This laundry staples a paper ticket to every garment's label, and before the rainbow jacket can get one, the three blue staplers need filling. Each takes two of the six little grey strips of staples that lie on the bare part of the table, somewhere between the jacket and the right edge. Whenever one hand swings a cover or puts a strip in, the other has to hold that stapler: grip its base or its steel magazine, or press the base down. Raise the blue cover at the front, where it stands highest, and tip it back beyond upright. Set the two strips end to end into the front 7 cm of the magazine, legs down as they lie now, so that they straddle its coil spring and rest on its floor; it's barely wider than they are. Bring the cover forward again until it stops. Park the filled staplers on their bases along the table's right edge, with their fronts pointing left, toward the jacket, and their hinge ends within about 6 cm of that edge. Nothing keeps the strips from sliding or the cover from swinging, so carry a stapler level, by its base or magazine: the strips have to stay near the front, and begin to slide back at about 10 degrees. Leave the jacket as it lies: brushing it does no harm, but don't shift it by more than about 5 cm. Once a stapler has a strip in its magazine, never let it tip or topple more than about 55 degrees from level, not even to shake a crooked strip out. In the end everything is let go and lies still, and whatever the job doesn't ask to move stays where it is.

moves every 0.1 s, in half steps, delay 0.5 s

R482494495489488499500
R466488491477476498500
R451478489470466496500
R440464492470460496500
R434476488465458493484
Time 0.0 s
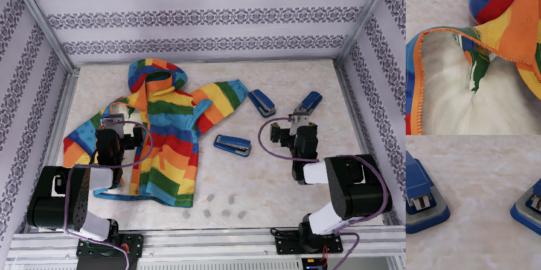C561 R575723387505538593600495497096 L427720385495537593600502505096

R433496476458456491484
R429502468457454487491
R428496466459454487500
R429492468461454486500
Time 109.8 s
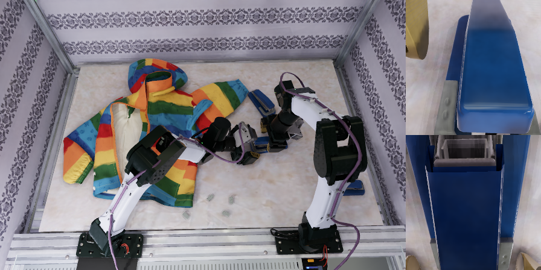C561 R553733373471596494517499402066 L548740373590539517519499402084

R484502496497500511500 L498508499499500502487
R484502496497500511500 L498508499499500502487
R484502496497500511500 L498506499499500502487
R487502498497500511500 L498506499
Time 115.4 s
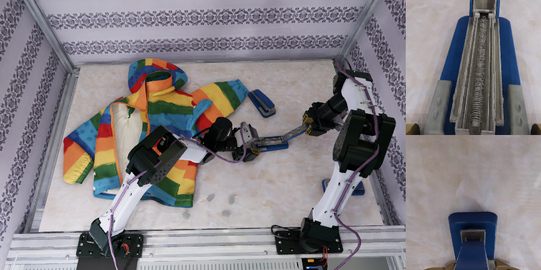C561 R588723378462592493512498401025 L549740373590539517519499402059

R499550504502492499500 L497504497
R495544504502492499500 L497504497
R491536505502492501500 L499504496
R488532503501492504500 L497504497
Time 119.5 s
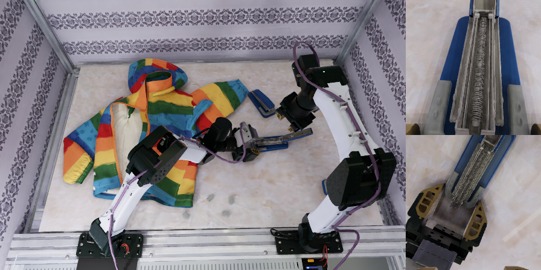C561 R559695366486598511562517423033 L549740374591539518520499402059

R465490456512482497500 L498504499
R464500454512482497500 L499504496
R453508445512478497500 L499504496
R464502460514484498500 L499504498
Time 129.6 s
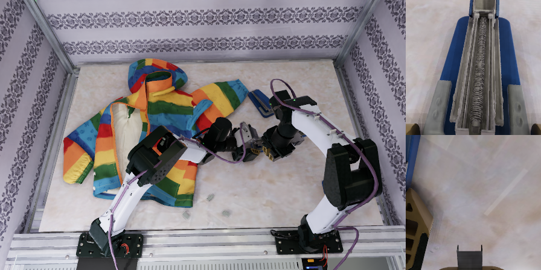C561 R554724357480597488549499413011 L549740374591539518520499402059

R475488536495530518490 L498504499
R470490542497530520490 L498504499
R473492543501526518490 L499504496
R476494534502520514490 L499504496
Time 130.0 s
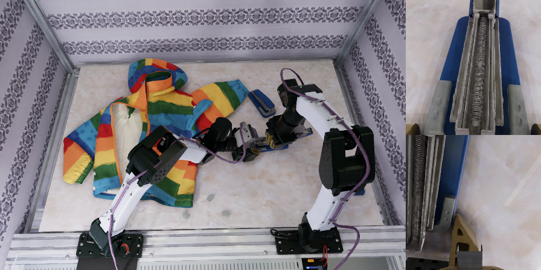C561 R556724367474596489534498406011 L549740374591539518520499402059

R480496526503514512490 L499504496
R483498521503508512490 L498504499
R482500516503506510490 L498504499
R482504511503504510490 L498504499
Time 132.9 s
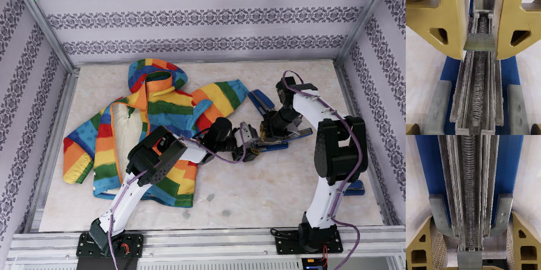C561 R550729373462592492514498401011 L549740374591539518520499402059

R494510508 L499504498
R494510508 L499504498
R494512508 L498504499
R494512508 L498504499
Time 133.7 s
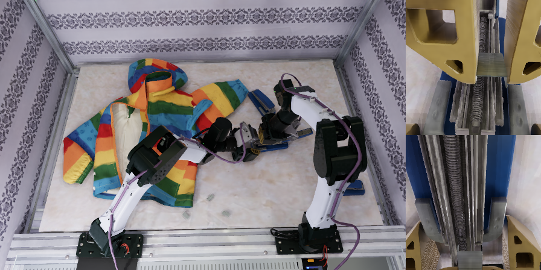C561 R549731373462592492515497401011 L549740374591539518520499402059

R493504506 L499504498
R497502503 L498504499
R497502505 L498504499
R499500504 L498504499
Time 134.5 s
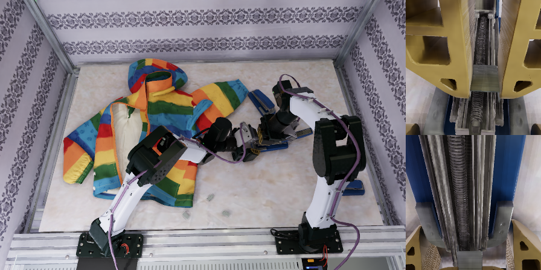C561 R548732373462592492515497401011 L549740374591539518520499402059

R500494500 L498504499
R501486498 L498504499
R499480498 L498504499
R500472500 L498504499
R501472502 L499504496
R499472504 L499504496
R499472504 L499504498
R499472504 L498504499
R501472504 L498504499
R501472504 L498504499
R501476502 L499504498
R502486493 L499504496
R503490489 L499504496
R504492493 L498504499
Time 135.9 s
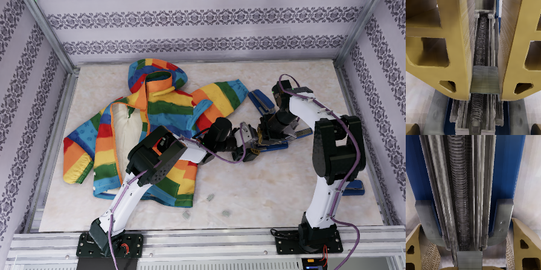C561 R548731373462592492515498401011 L549740374591539518520499402059

R503492497 L498504499
R502492501 L498504499
R501492502 L498504499
R501492504 L498504499
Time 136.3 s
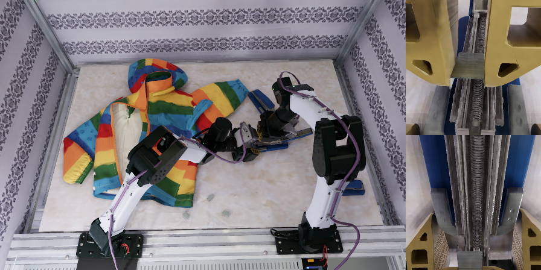C561 R548729374462592492515498401011 L549740374591539518520499402059

R501496502 L499504496
L499504496
L498504499
L498504499
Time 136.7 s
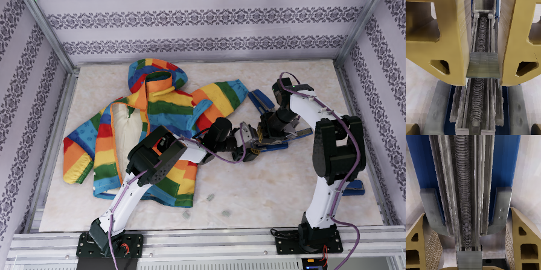C561 R548729373462592492515497401011 L549740374591539518520499402059

R501504502 L498504499
R501506502 L499504496
R501508504 L499504498
R499510504 L499504498
R499512504 L498504499
R499514504 L498504499
R501516504 L498504499
R499518504 L498504499
R499520504 L499504496
R501522504 L499504496
R501524504 L499504496
R501526502 L498504499
R501526502 L498504499
R500526500 L498504499
R501526498 L498504499
R501526498 L498504499
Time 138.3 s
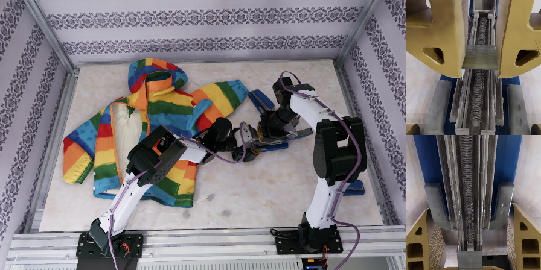C561 R548728374462592493515498401011 L549740374591539518520499402059

R501526498 L498504499
R501524498 L499504498
R500518500 L499504496
R500516500 L499504498
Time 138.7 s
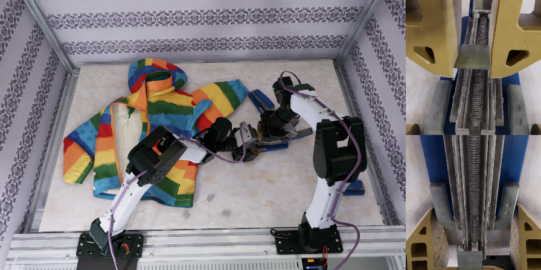C561 R548728374462592494515499401011 L549740374591539518520499402059

R499514498 L498504499
R501512498 L498504499
R501508496 L498504499
R501504498 L499504496
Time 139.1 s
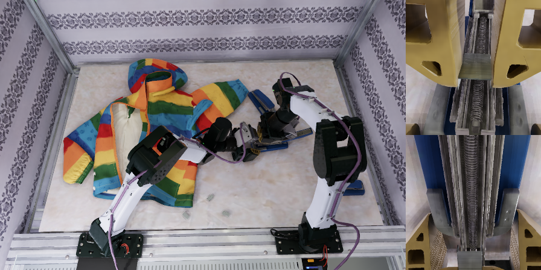C561 R548730374462592494515500401011 L549740374591539518520499402059

L498504499
L498504499
L498504499
R499504498 L499504496
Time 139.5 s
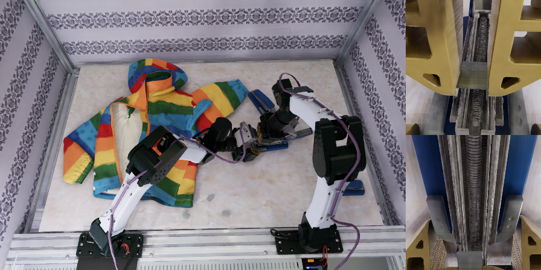C561 R548731374462592493515499401011 L549740374591539518520499402059

R501504498 L499504496
L498504499
L498504499
L498504499
R501504498 L499504496
L499504498
L498504499
L498504499
L498504499
L499504498
R499498498 L498504499
R501492498 L499504496
R500492494 L498504499
R501492489 L498504499
R502492487 L498504499
R501492483 L499504496
R503492480 L499504496
R504492476 L498504499
R504492476 L498504499
R504492476 L498504499
R503496480494500500490 L499504496
R502500485493500498491 L499504498
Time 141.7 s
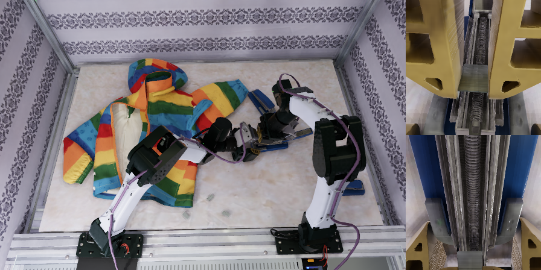C561 R548731374462592494515500401011 L549740374591539518520499402059

R501504489493500498491 L499504498
R500508494493500498490 L498504499
R500508494494500500490 L498504499
R500506494494500500490 L498504499
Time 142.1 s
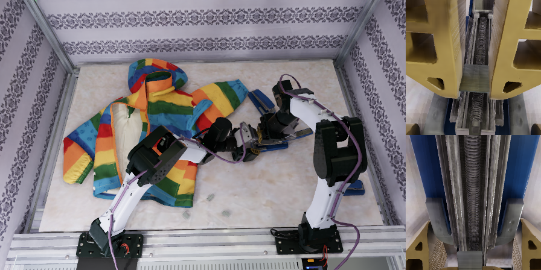C561 R548731374461592496515501401011 L549740374591539518520499402059

R500506494494500500490 L498504499
R500508494494500500490 L499504498
R500508494493500498490 L499504496
R500508494493500498490 L499504496
R500508494493500498490 L498504499
R500506494494500500490 L498504499
R501498496494500500490 L498504499
R499488496494500500490 L498504499
R500490494494500500491 L498504499
R501490489494500500490 L498504499
R502490487494500500490 L499504498
R503490482493500498491 L499504498
R503490480493500498490 L499504498
R504490476494500500491 L498504499
R504490476494500500490 L498504499
R504490476494500500491 L498504499
R503496480493500498490 L498504499
R502500485493500498491 L499504496
R501504489493500498491 L499504496
R502508491494500500490 L499504496
R500508494494500500491 L498504499
R500508492494500500490 L498504499
R500508494494500500490 L498504499
R502508493494500500490 L498504499
R502508493493500498490 L498504499
R502508493493500498490 L498504499
R502508493493500498491 L499504496
R500508494494500500491 L499504496
R500508492494500500491 L499504496
R500508492494500500491 L498504499
R501496496494500500491 L498504499
R501486498493500498490 L498504499
R500486494493500498490 L498504499
R501486489 L498504499
R501486487 L498504499
R501486483 L499504498
R503486480 L499504498
R502486477 L499504496
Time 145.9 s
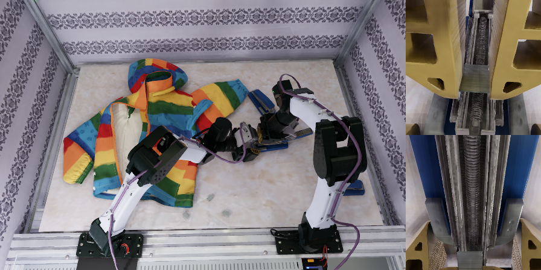C561 R548731374461592495515500401011 L549740374591539518520499402059

R502486477 L498504499
R502486477 L498504499
R501492481 L498504499
R502496485 L499504496
R501502487 L499504498
R500506492 L499504498
R500508494 L498504499
R500508494 L498504499
R500508494 L498504499
R500508494 L498504499
R500508494 L498504499
R500508494 L499504496
R500508494 L499504496
R500508494 L499504498
R500508494 L498504499
R501498496 L498504499
R500486500 L498504499
R500480500 L498504499
R500474500 L499504498
R501474498 L499504496
R501476498 L499504498
R501476502 L498504499
R500476500 L498504499
R500476500 L498504499
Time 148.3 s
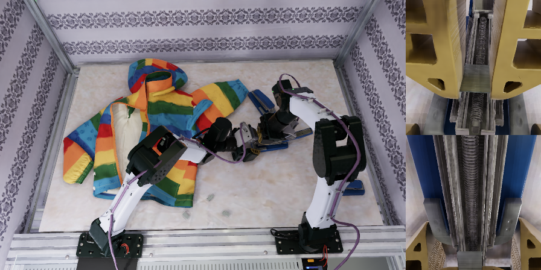C561 R548731374462592493515499401010 L549740374591539518520499402059

R500476500 L498504499
R499478504 L498504499
R498482509 L499504496
R500486506 L499504496
R499492504 L499504498
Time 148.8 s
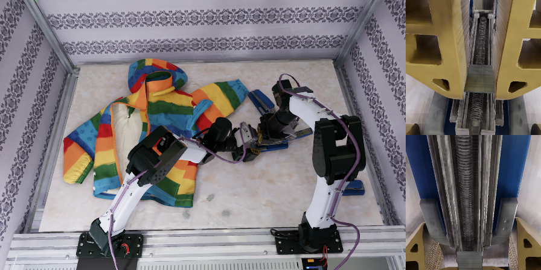C561 R548731373462592492515497401010 L549740374591539518520499402059

R499494502 L498504499
R499494504 L498504499
R499494504 L498504499
R499494504 L499504498
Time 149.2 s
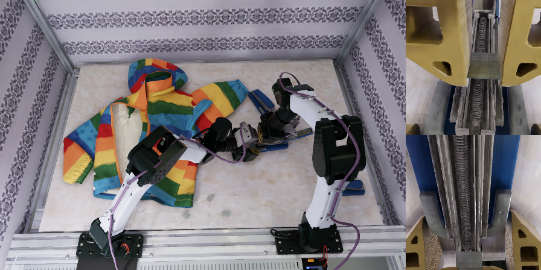C561 R548729373462592491515497401010 L549740374591539518520499402059

R499494504 L499504496
R499494504 L499504496
R499494504 L498504499
R499494504 L498504499
R499494502 L498504499
R501496502 L498504499
R501496502 L498504499
L498504499
L499504496
L499504496
R501502502 L499504498
R501506502 L498504499
R499508502 L498504499
R499510502 L498504499
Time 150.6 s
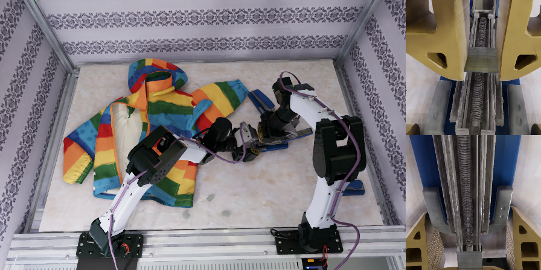C561 R548729374462592492515497401010 L549740374591539518520499402059

R499512504 L498504499
R499514502 L498504499
R501516502 L499504498
R500518500 L499504496
R499520498 L499504498
R501522498 L498504499
R501522496 L498504499
R500522494 L498504499
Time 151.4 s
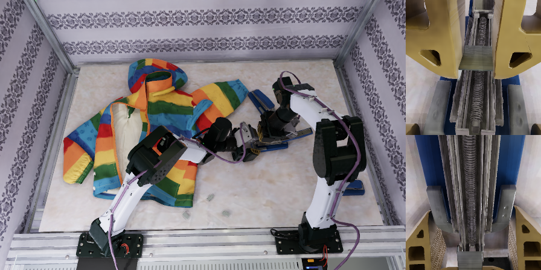C561 R548729374462592493515498401010 L549740374591539518520499402059

R502522493 L499504496
R502522491 L499504498
R502522491 L498504499
R502518493 L498504499
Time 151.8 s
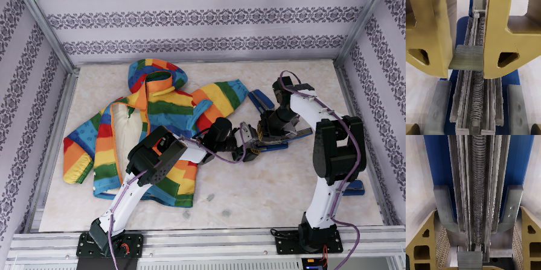C561 R548729375462592494515500401010 L549740374591539518520499402059

R501514496 L498504499
R499510498 L499504496
R499510498 L499504498
R499510498 L498504499
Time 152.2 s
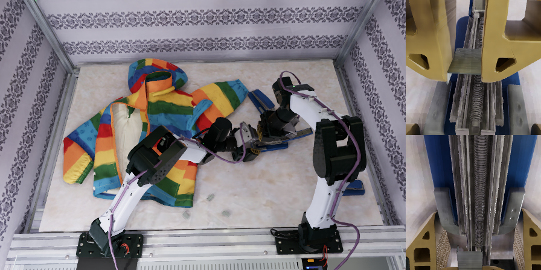C561 R548730374462592494515499401010 L549740374591539518520499402059

R499508498 L498504499
R499506498 L498504499
L499504498
L499504498
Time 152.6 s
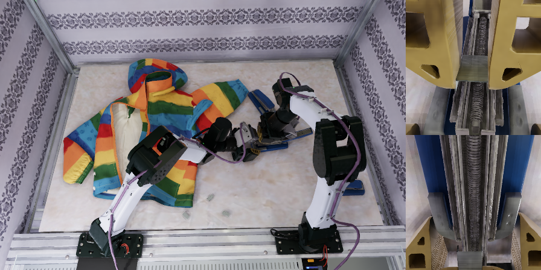C561 R548730374462592494515499401011 L549740374591539518520499402059

L499504496
R500504500 L498504499
L498504499
L498504499
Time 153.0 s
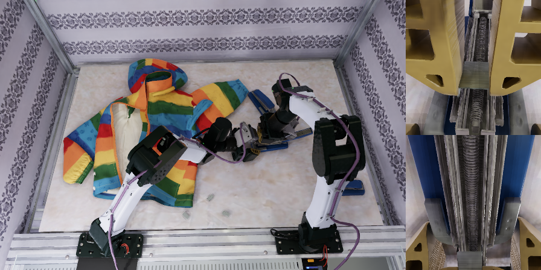C561 R548731374462592493515498401011 L549740374591539518520499402059

L499504498
L498504499
L498504499
L498504499
L499504496
L499504496
R499490498 L499504498
R501480498 L498504499
R500482494 L498504499
R502482491 L498504499
R502482487 L498504499
R502482485 L498504499
R503482480 L499504496
R504482478 L499504496
R502482479 L499504496
R502482479 L498504499
R502484485 L498504499
R501488489 L498504499
R502492491 L498504499
R501496496 L498504499
R499502498 L498504499
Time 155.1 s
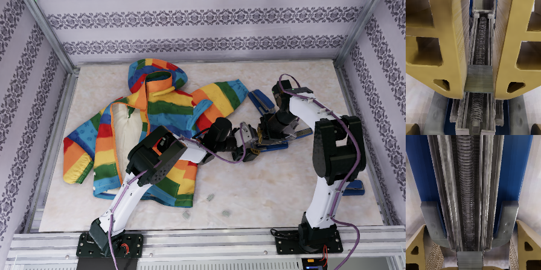C561 R548732374462592493515499401011 L549740373591539518519499402059

L498504499
L498504499
L499504498
L499504498
L499504498
L498504499
L498504499
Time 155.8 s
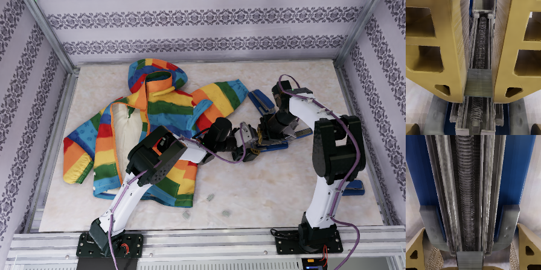C561 R548732374462592493515499401011 L549740373591539518519499402059

L498504499
L499504498
R499498498500500500514 L499504498
R499498498500500500511 L498504499
R499498498500500500508 L498504499
hold
R499498504
R499498504
R499498504
hold
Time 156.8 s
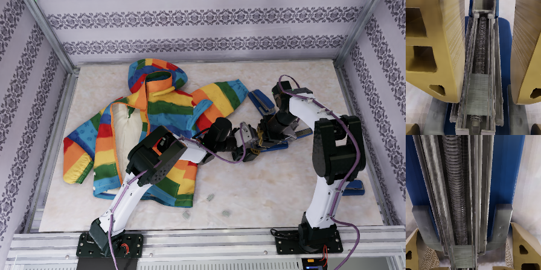C561 R548732373462592492515497401021 L549740373591539518519499402059

R502468501 L499504498
R507440502 L499504498
R528424490504486493500 L499504498
R549410474508474483500
R554414449509460479500
R555418438512454476500
R542426436512448478500
R533440432510446478500
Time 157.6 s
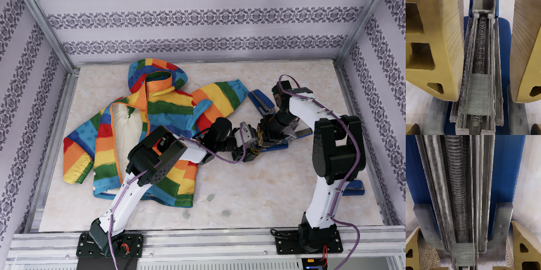C561 R548730374462592492516498401021 L549740373591539518519499402059

R520454426509444479506
R508464419507442479506
R494468421508440483500
R489470424508440485500
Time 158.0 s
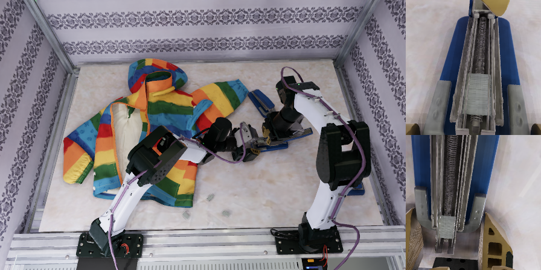C561 R554722369473596492535502406021 L549740373591539518519499402059

R485472425511442487500
R481474426511442487500
R476476430511444488500
R471478435514444490500
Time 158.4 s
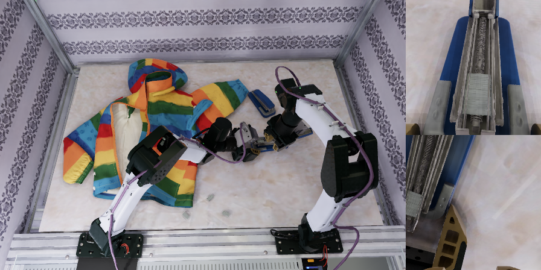C561 R555720360484598492559503419025 L549740373591539518519499402059

R467482435514446490500
R464484438516446491500
R457484444519446495500
R454486447520448496500
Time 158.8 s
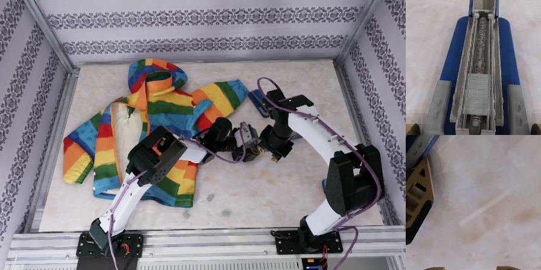C561 R549719350491599493580503440025 L549740373591539518519499402059

R450486448522448496500
R445488447522450498500
R466484468518466499500
R465484471519468501500
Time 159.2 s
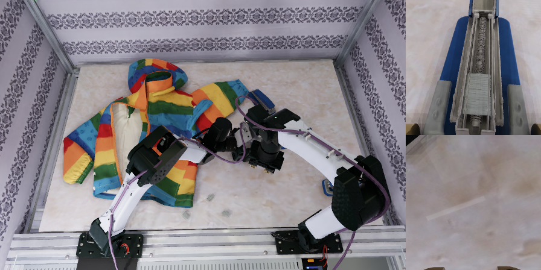C561 R542720338498600494594500467025 L549740373591539518519499402059

R458484468520466503500
R463484471517470501500
R455486467518468503500
R451490468520468503500
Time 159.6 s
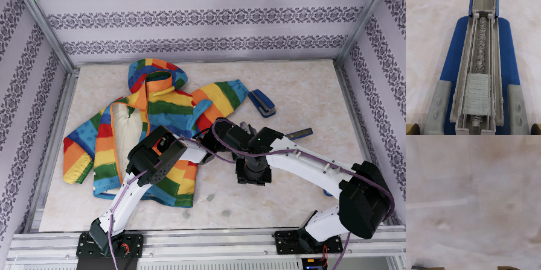C561 R532722328501600500600499495025 L549740373591539518519499402059

R455490473518472503500
R448496471515470502500
R443502475517468501500
R445500476515470502500
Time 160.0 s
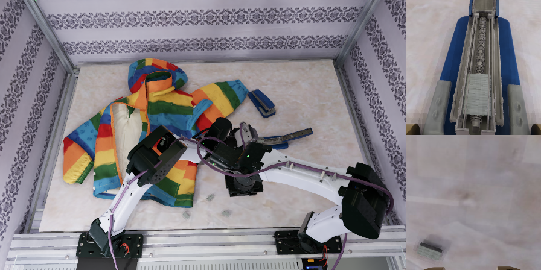C561 R526722323500600506599499511025 L549740373591539518519499402059

R433494477516468506500
R424492482517466510500
R425488486517468510500
R413490487516464512500
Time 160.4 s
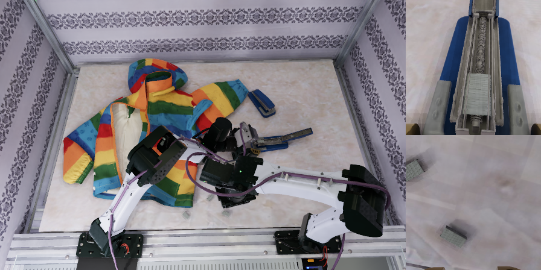C561 R518724316499599511596498529025 L549740373591539518519499402059

R404488492515464515500
R409490495514466513500
R408492499513466515500
R414492504511468516500
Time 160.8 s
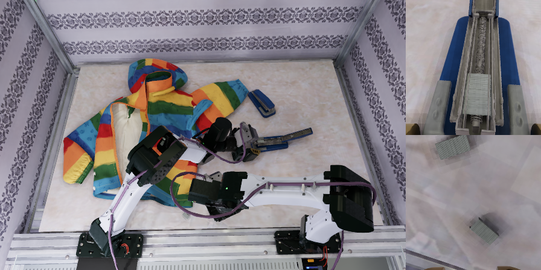C561 R510728309497599515589496546025 L549740373591539518519499402059

R417490507510470514500
R423488505508472514500
R435484504508478512500
R449486504507484510500
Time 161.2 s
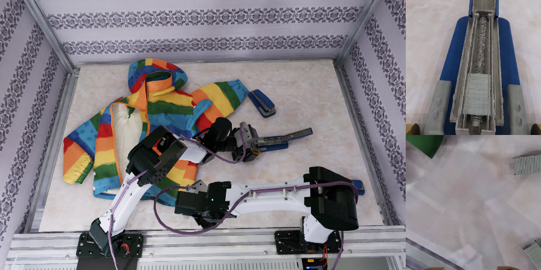C561 R500731307492598517580496560025 L549740373591539518519499402059

R458490506505490509500
R462492507505492509500
R464492506505494509500
R467494507505494509500
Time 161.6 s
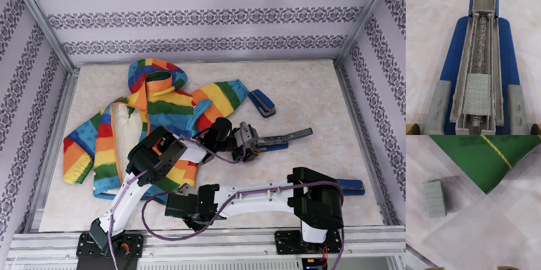C561 R492733307487598518572496569025 L549740373591539518519499402059

R469496507503496510500
R473496508502496508500
R477494507504498505500
R483492507
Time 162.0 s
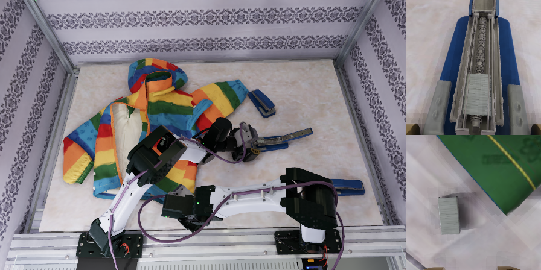C561 R490735307486597518570496572025 L549740373591539518519499402059

R485490506
R485486506
R485486506
R485486506
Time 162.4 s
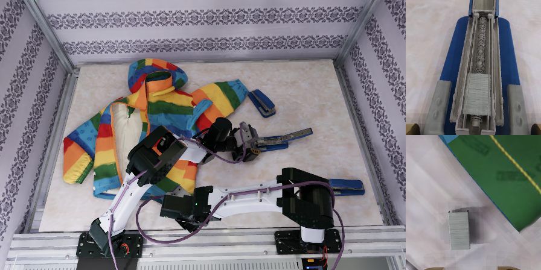C561 R487737308484597519569497573025 L549740373591539518519499402059

R485486506
R485486506
R489488505
R497494503
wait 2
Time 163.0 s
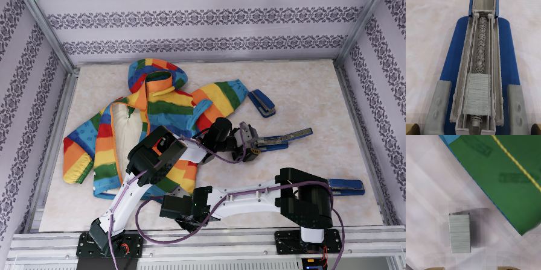C561 R487737308484597519568497573025 L549740373591539518519499402059

hold
R500508500500498500500
R500514500500496500500
R500520500498494501500
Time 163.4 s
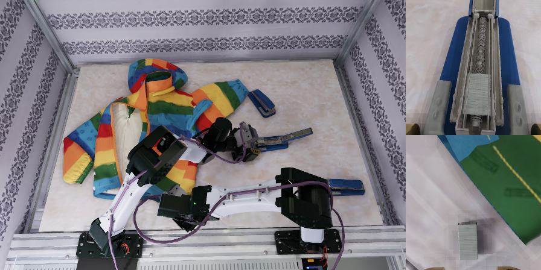C561 R485735308482596520568498573025 L549740373591539518519499402059

R500524500
R501522498
R507528494
R511532495
R512530497
R513532496
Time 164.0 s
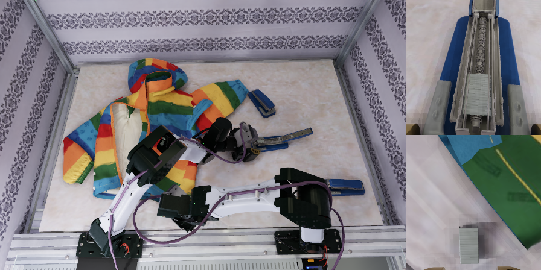C561 R484736308481596520567498574025 L549740373591539518519499402059

R511532495
R513528494
R513524494
R513520494
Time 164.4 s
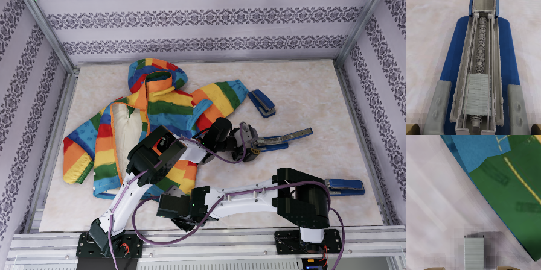C561 R484738309480596520566498575025 L549740373591539518519499402059

R513518494
R513520494
R511516495
R505508495
